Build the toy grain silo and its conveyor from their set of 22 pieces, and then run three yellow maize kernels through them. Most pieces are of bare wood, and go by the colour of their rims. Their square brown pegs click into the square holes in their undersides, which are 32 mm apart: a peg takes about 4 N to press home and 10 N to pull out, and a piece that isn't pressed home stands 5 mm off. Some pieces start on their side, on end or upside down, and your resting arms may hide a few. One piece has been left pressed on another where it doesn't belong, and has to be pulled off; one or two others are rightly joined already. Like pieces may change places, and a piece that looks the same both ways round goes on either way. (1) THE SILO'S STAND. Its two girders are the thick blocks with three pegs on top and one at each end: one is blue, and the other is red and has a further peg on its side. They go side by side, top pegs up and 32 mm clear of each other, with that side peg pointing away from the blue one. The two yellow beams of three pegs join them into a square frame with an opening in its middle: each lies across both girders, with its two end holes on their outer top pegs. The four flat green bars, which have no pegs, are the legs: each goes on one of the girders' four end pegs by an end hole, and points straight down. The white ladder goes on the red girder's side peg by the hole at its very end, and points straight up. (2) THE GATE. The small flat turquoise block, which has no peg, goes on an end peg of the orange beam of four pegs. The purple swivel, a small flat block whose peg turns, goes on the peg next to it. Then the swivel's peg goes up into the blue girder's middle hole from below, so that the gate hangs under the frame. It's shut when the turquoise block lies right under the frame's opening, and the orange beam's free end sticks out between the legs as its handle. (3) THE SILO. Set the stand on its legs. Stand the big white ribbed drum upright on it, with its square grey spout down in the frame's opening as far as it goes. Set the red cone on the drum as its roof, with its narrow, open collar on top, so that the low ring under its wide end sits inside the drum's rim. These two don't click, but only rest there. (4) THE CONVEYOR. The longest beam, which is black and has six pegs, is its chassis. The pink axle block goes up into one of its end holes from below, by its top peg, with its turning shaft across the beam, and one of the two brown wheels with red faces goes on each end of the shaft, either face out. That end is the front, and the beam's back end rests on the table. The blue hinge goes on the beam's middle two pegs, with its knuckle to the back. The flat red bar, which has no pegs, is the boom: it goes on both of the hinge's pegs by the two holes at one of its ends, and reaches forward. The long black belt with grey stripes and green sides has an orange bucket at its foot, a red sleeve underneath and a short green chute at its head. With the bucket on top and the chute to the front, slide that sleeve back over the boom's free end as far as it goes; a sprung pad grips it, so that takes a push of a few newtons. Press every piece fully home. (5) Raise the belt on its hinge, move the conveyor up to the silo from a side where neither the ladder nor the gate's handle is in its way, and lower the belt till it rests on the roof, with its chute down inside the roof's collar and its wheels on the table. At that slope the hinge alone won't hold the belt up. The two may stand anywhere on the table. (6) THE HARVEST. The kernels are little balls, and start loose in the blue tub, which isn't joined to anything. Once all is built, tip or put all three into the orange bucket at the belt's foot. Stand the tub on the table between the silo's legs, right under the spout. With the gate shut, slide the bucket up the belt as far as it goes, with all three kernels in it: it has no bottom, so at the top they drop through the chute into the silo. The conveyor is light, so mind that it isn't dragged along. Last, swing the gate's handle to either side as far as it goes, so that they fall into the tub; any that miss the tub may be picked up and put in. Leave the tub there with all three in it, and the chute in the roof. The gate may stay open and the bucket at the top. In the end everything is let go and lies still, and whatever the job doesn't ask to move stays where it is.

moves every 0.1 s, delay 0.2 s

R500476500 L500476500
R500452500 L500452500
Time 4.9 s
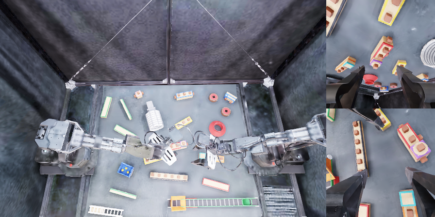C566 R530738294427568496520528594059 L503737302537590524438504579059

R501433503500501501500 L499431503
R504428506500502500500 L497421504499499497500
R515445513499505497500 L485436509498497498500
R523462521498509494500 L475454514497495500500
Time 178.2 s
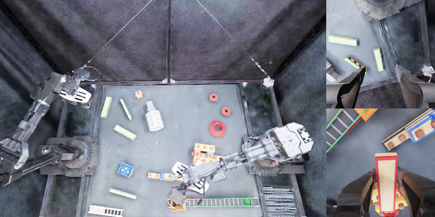C566 R523734270500600499423501564030 L404706344500600499406501534056

R479498504499523502490
R478498504499523502490
R479499503500522501490
R479499503500522502490
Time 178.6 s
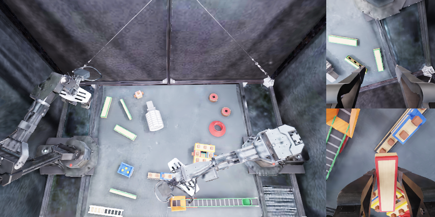C566 R517735271499600499445500583030 L404706344500600499406501534056

R478499504500522502490
R478500504500522502490
R478501504500522502490
R478501504499522503490
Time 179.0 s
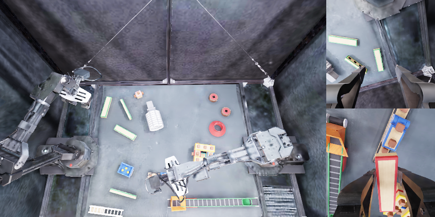C566 R511737272500600500471500596030 L404706344500600499406501534056

R479503505500522503490
R480503505500521502490
R484500503500514502490
R490501503500507502490
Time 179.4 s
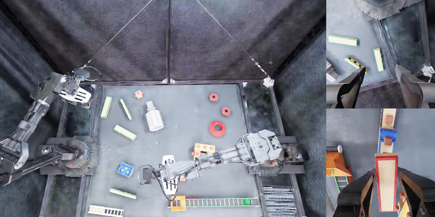C566 R505740273499600500499500600030 L404706344500600499406501534056

R493502501500503503490
R495503500500502503490
R496503500
R498504501
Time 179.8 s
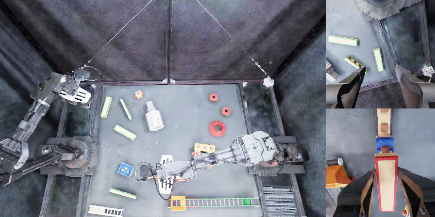C566 R502743273499600500508500600030 L404706344500600499406501534056

R499505501
R499504501
hold
hold
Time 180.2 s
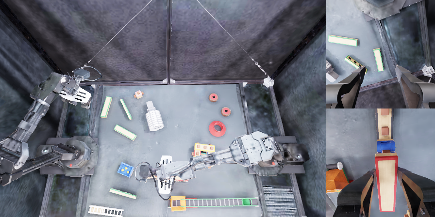C566 R501745273498600500509500600030 L404706344500600499406501534056

R499496501
R499496501
R499496501
R499495501
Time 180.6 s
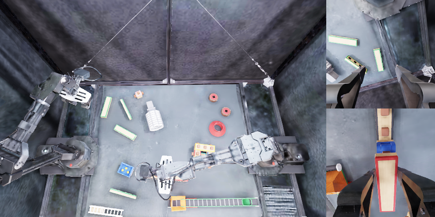C566 R501746273498600500509500600030 L404706344500600499406501534056

R499496500
R499496500
R499496500
R499496500
R499496500
R500498501
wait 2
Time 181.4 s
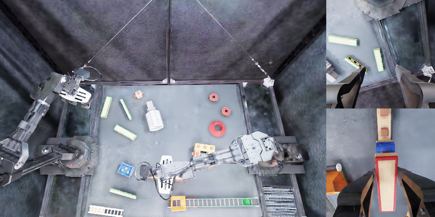C566 R501746273498600501509500600030 L404706344500600499406501534056

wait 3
R499503500
R498506501499501500490
R498506501
R499505500
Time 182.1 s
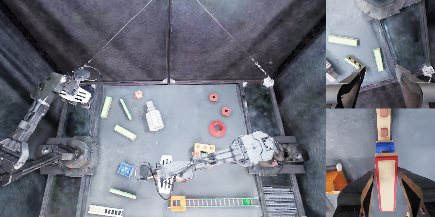C566 R501746273497600500509500600030 L404706344500600499406501534056

R500505500
R500505499
R501505500
R500505499
R500505500
R500505500
R500503500
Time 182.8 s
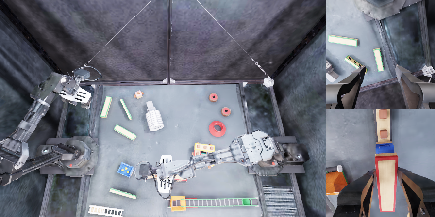C566 R501746273497600500510501599030 L404706344500600499406501534056

R500502500
hold
hold
hold
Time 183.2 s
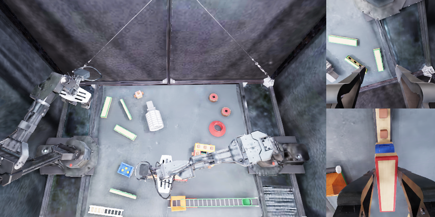C566 R501747273498600500510501599030 L404706344500600499406501534056

hold
R499500500
R500502499
R499502500
R499503500
R499504500
R500504500
R501504500
R500503500
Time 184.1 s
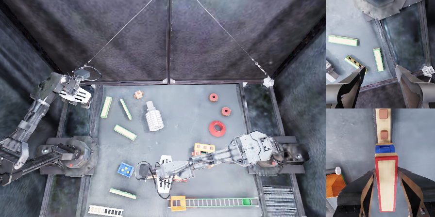C566 R500748273497600500510501599030 L404706344500600499406501534056

R501503500
hold
R501502500
R501502500
R501502500
R502502500
R502501500
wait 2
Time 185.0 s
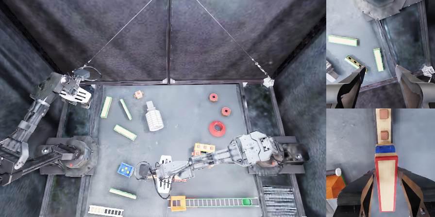C566 R500748273497600499510501599030 L404706344500600499406501534056

hold
R502503500
R503508500500499499490
R502508500
R502509500
R502511500
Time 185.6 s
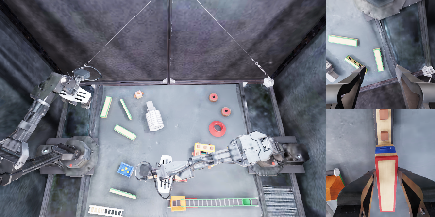C566 R501750273497600500510501599030 L404706344500600499406501534056

R502513500
R502513500
R502516500
R503519500
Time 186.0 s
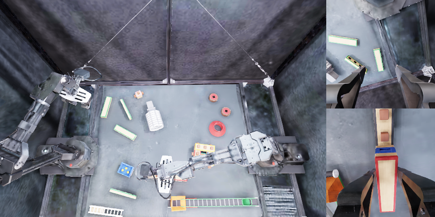C566 R501751273497600499510501599030 L404706344500600499406501534056

R504521501
R500500500500500500490
hold
R501503500
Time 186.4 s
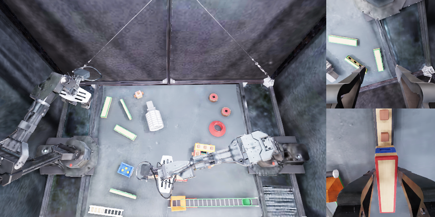C566 R501751273495600499510501599031 L404706344500600499406501534056

R500502500
R501503500500500499526
R500502500500500500526
R498499500500500501522
R495494499500500502505
R496482499 L511506507500504500500
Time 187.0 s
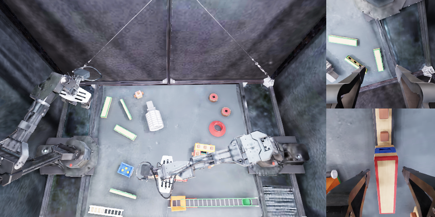C566 R501752273496600499510501599052 L404706344500600499406501534056

R496472499 L522513515500508500500
R497464499 L531517521500512500500
R496469499499500504500 L522511516501509500500
R504470504499502504500 L522510516501509500500
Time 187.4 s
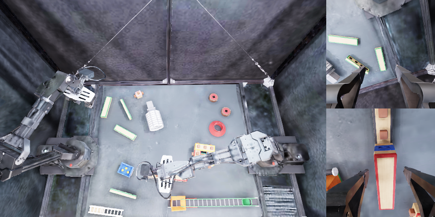C566 R502749274498600500510500599055 L408709347500600498408501538056

R513470510499505504500 L526511520501511500500
R521470516499507503500 L532514524501513499500
R515476513499506503500 L523509516502509499500
R519483515499507502500 L522509516502509499500
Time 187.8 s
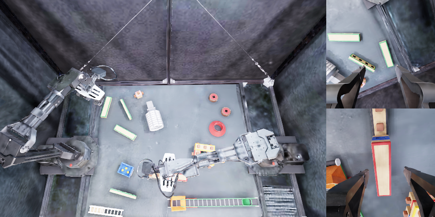C566 R505742275497600500513501599055 L416714353499600498413500549056

R527487518499508501500 L526510519502510499500
R532487521500510501500 L531513522501512499500
R523488517500508501500 L523508516501509499500
R523489517500508501500 L524509517501509499500
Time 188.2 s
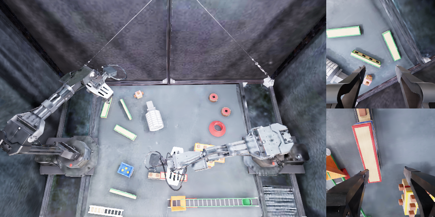C566 R513738281498600500521501598055 L424719360499600498419501558056

R526487518500508502500 L528510520501511499500
R531485522500510502500 L533513522501513499500
R521488516499507502500 L524507515502509499500
R522490517500507501500 L524507516502509499500
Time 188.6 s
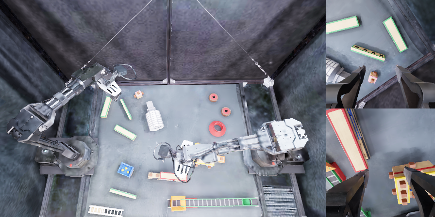C566 R522735287498600500531500595055 L432724366499600498426501568056

R526490518500509501500 L527509519502511499500
R531487522500511502500 L533512522501513498500
R521490516500507502500 L523506516502509498500
R522491516500507501500 L524506516502509498500
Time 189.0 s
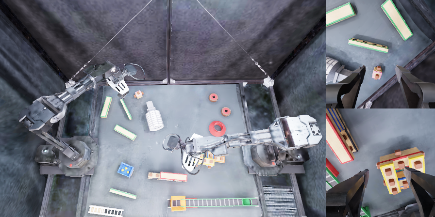C566 R531732293498600500540501592055 L440729372498600498435501576056

R527492517500508500500 L528507519502510498500
R532489522500510500500 L533511522501512499500
R523493516500508500500 L525505515501509499500
R524493516500508500500 L522507512502508498500
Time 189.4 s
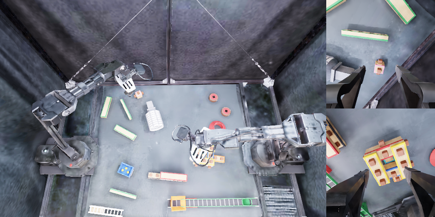C566 R539728299497600501548501588055 L448734379498600498444501583056

R528493518500509500500 L522510513502508498500
R533490522499511500500 L525514516502509498500
R534490524499511500500 L519507511501507498500
R534491523499511500500 L511498506502504498500
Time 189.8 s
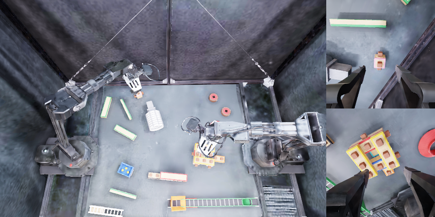C566 R548725306497600501556501583055 L455740384498600498453501588056

R535492523500510499500 L506493503502501498500
R535492522500510499500 L505491502
R535492522500510499500 L505491502
R535492523500510499500 L505491501
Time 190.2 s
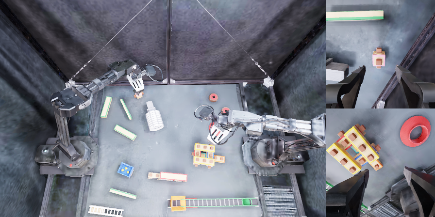C566 R560721314497600501567501574055 L457743386498600498456501590056

R535492523499510499500 L503493500
R535493523499510499500 L502493500
R534493523499510499500 L501494501
R534493522499510499500 L501494501
